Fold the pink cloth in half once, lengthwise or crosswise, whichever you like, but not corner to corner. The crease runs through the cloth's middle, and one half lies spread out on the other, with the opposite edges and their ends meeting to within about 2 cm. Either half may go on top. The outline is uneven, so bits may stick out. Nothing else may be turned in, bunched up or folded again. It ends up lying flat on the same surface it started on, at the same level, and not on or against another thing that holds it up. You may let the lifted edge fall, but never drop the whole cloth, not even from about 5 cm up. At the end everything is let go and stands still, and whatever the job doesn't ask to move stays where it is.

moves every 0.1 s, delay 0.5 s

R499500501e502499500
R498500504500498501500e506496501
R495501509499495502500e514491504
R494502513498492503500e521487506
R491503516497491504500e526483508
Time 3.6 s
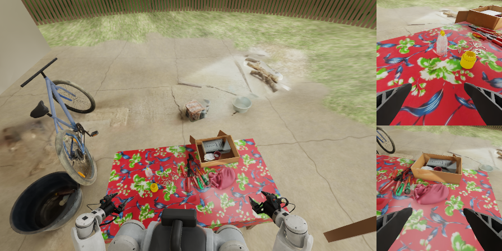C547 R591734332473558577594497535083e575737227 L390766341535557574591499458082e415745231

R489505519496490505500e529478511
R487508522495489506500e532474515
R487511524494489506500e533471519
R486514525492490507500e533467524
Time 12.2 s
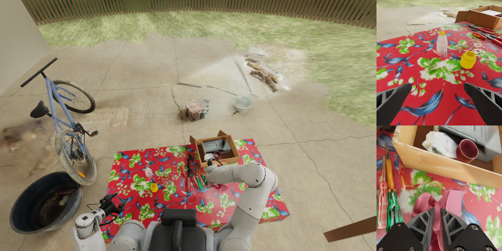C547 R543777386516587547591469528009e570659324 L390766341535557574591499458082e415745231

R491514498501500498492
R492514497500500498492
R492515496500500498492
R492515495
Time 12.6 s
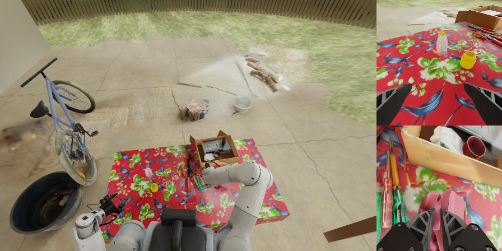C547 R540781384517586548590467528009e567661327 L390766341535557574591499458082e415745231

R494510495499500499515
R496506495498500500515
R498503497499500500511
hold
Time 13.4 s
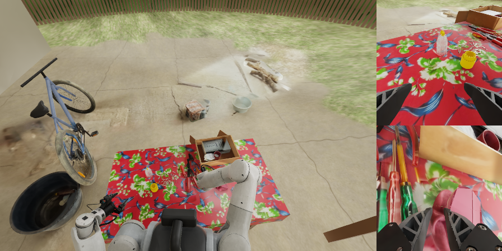C547 R537788383521585549588462527023e561667332 L390766341535557574591499458082e415745231

R497482495500500500518
R496467492500500501540
R496459490500499501535
R495453491501499500530
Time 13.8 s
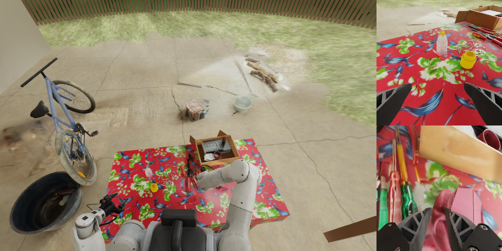C547 R536787383521585549589462527027e561665331 L390766341535557574591499458082e415745231

R494451490501500500513
R495469495501500500505
R498489500
hold
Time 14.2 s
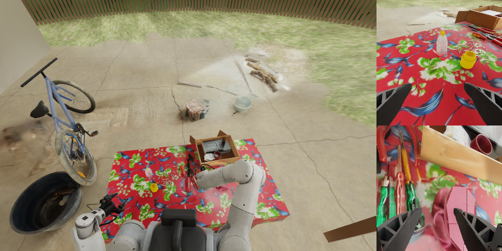C547 R535777380521585548589463528069e563659328 L390766341535557574591499458082e415745231

hold
hold
hold
hold
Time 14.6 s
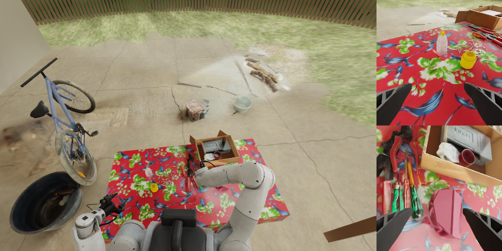C547 R534765377521585549589463527082e565651322 L390766341535557574591499458082e415745231

hold
hold
hold
hold
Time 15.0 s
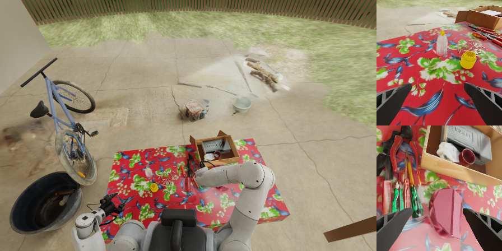C547 R534765377521585549589463527082e565651322 L390766341535557574591499458082e415745231

hold
hold
hold
hold
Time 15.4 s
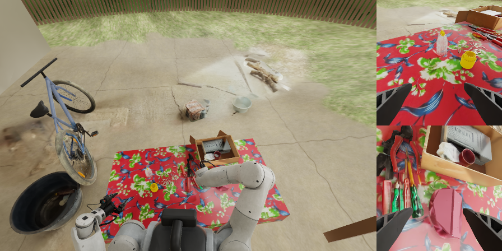C547 R534765377521585549589463527082e565651321 L390766341535557574591499458082e415745231

done
